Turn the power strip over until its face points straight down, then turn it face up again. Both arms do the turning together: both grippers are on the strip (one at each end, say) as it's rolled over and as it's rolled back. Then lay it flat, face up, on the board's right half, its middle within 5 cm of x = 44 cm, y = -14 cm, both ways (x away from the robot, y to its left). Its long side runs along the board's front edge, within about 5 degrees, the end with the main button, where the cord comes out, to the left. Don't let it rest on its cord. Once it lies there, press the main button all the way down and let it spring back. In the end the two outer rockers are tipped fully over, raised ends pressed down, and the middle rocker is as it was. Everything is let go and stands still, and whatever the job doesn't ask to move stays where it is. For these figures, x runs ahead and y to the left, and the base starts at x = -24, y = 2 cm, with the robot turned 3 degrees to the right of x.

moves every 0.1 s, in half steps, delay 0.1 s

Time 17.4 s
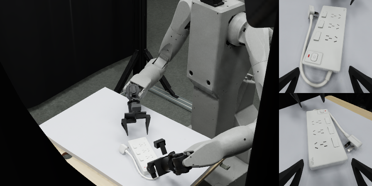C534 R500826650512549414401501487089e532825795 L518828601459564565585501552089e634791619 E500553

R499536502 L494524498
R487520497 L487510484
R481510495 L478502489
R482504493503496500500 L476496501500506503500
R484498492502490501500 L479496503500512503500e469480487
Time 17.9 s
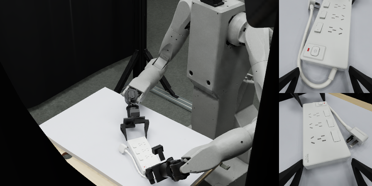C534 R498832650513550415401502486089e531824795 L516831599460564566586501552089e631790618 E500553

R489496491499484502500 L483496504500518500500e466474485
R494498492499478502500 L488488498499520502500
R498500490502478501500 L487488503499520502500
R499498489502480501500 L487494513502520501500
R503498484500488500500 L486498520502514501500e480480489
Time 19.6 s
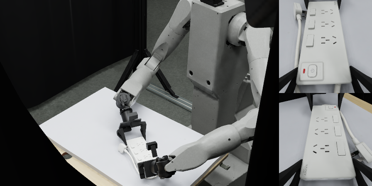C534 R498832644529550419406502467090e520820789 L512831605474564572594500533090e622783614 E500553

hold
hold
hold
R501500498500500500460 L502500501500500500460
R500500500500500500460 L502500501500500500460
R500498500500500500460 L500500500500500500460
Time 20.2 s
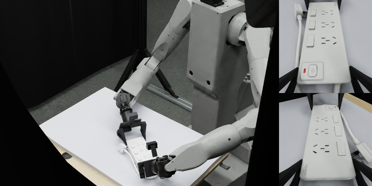C534 R498832644529550419406502467090e520820789 L512831605474564572594500533090e623783614 E500553

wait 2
R500492500 L500494500500498500490
R500486500500496500490 L499488502500496500490
R497466503 L501466506500494503490
R495442503499496502490 L502448510e531472479
R494410508495494509490 L503416515498494509490e548462473
R493392512493492515490 L499390514494492516490
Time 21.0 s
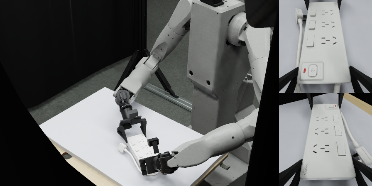C534 R498825646532552421407501463090e516818789 L514824607472565571593501536090e630780611 E500553

R490374518486490527490 L505376522490490528490
R491372524482488537490 L509376530487488538490
R496376533475488549490 L514382543481488549490
R501428524485492531490 L514434530488492534490
R501428527481492536490 L517436532485492537490
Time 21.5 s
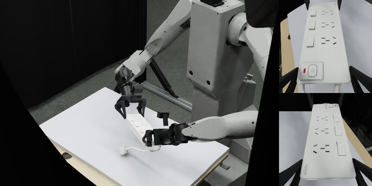C534 R496796651523548415415467458090e506811795 L515795614446560559584535541090e650772608 E500553

R499412536471488554490 L515420541472488552490
R507428529477490538490 L517432540481494542490
R508424535476490542490 L520428545479494542490
R501414543467488559490 L515418551466490557490
R510394557460484568490 L527400571463490568490e597466520
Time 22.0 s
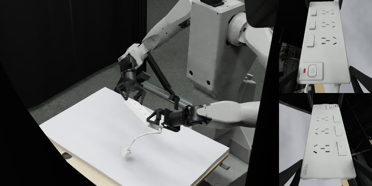C534 R495777657512534407441427466090e501805805 L517777622419543539556575535089e667766609 E500553

R510438542475490539490 L524440553477496541490e559484517
R505448538476492542490 L521446553472494544490e551484516
R500434547464492556490 L522434562461490556490
R509420559456490563490 L526418573455494564490
R509420562454490563490 L524420574454496563490
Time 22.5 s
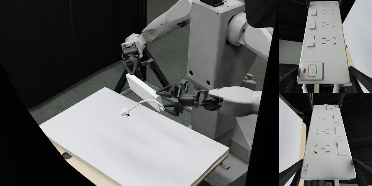C534 R497757668510507401488401492090e499798820 L522757635403508523510599508089e681762613 E500553

R505434556455494561490e519482559 L519432565455496561490
R505440553455496561490 L516440560455496561490
R502450548456500560490 L509446552455498561490e482562519
R503454544456500560490 L507450545455500561490
R502458535453500560490 L505458538455500561490
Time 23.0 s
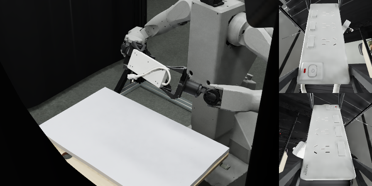C534 R499740681521472406542416535090e502796831 L526741649411464527456583465089e681769615 E500553

R501462530453502560490 L503460531454500563490
R497466523453504560490 L502462523454500563490
R495466519452504559490 L499462517455500561490
R493468512457504553490 L498466512460500555490
R492470506462504546490 L499468507464502550490e434548511
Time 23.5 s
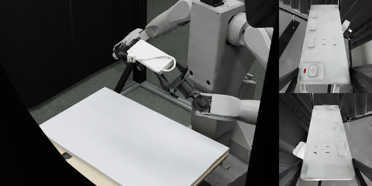C534 R501733688543452423574469560090e503797828 L527734655437440549425530440089e669782618 E500553

R493476502469504537490 L499474504473502540490e446538510
R490480500477502528490 L500478503479500532490
R493484499484502516490 L503484503488500521490
R493486499490504510490 L502486501493502512490
R494490501495502503490 L503488503496502507490
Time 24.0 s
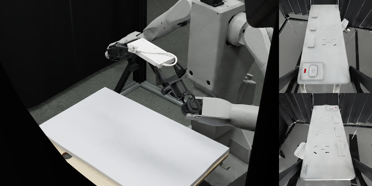C534 R501730688553450432578497563090e500798822 L526731656451437560422502438089e660788619 E500553

R493492499e493492502 L503490503
R493494499 L505492504
R493492502 L505494504
R496492502 L503494505
R497496500 L503494505
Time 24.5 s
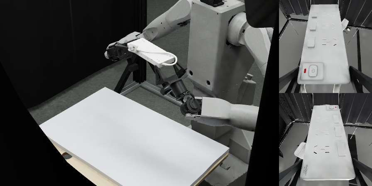C534 R501729688554450432578498563089e499798821 L526730655452436560422501438089e659788619 E500553

R494496501 L503496505
R497498500 L502498504
R497498500 L502498504
R496498499 L503498503
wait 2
R497500497503502497490 L502500501503500497490
R497500497505502494490 L502500501505500494490
R495504496513502485490 L500504500513500485490
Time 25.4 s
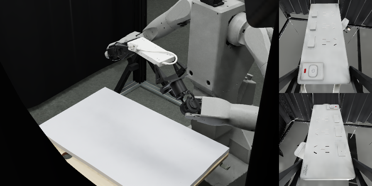C534 R501728688552448432578497563090e499798822 L526729656452435559422502438089e660788619 E500553

R494510495521500478490 L497508497518502476490
R490518497531500466490e507484542 L493516499528502463490
R486522499537500455490e509480549 L490520500534502453490
R482528500543500447490 L486526504540502445490
R479534501546498444490 L482530503543502442490
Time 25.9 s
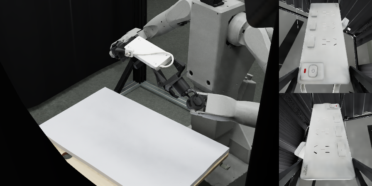C534 R497730686535454418569453555089e500794829 L523731654430442541430545445089e666785619 E500553

R472540500547496443490 L476536504544500440490
R467542502547496443490 L472540506544500440490
R459548503546494444490 L466544506545498442490e495512506
R455550504546494444490 L460548508544498443490e475526508
R447556505547492446490 L452556507546496444490
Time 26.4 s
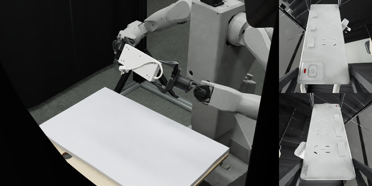C534 R487743685519480404528407524089e499786838 L514743654405475521471592475089e667785619 E500553

R442558504547492446490 L448558506547494446490
R439556504546492447490 L444556505547494446490
R438556503546494447490 L441556506547494446490
R434554505546494447490 L438560506546494447490
R432556504546494447490 L438562506548492448490
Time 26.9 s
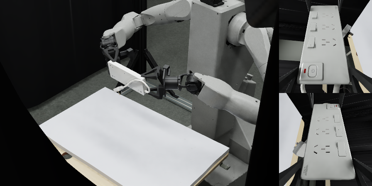C534 R472762686525516404477405478089e491776839 L502761657403519514522595522089e651794622 E500553

R431556502548494448490 L435564506548492448490
R432552501545494452490 L434566505549494447490
R452528499527496470490 L457534498527496470490e429520520
R454530496528496469490e479516444 L460538498528496469490e434518523
R449550499542496455490 L455560504542496455490
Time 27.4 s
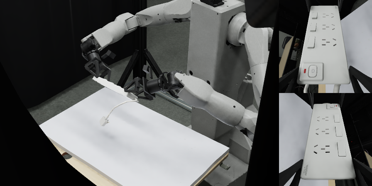C534 R459776688541539417448435444090e484775827 L490774661415547523551566555089e628800628 E500553

R436566499551496451490 L442576504549494450490
R436562496547496456490 L446574502545494454490
R451558493538496464490 L458572504540496461490
R459558493534498468490 L462572505535498467490
R468562495526498475490 L472574506527498476490
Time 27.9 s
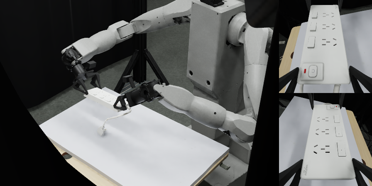C534 R447794690562550439436487424089e479777810 L478793664435563543564515576089e613804635 E500553

R475560493518498481490 L479574503521498481490
R488564493512500489490 L490574502513500487490
R495566493506500492490e498502480 L497576503508502491490
R501562496e499500494 L503570503
R501552498 L504562501
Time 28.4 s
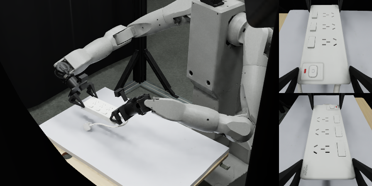C534 R444811690568550446437503422089e478779801 L475809664441564549563499578089e611808641 E500553

R506546508 L510558510
R514550511 L515558513
R521554515 L522560518
R523554522e509502533 L525562523
R522548521e506498533 L526554522
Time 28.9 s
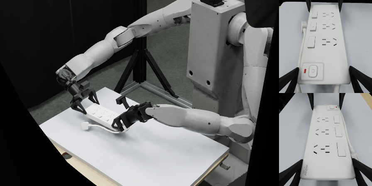C534 R446821694568550446437502422089e479781803 L478820668440564549563500578089e615812645 E500553

R518540520 L523548519
R513532513 L517540514
R512532507 L512536510
R509528502 L511536506
R507526501 L509534502
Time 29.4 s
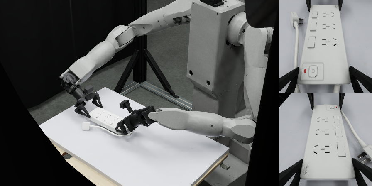C534 R449828697568550446437502422089e481781807 L480827671440563549563500578089e619815648 E500553

R507522498 L508530499
R505520497e497494503 L507528498
R504514495e496492502 L505522497
R502506494 L504514498
R501504496 L505512497
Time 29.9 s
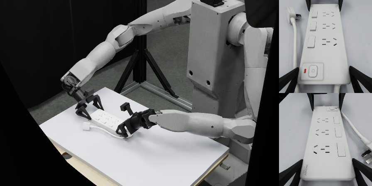C534 R449831698568549446437502422089e480781808 L481830672440563549563500578089e620816649 E500553

R504506495 L505512497
R503506497 L505512497
R501506498 L505512497
R501504498 L505510497
L504508498
L503506500
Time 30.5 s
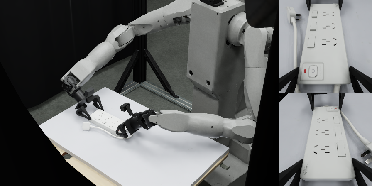C534 R449831697568549445437501423089e480781808 L481830671440563548563501578089e620816649 E500553

L502504501
L503504503
L503504503
L503504503
L502504504
L500502503
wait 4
R500500500502500501514
hold
hold
hold
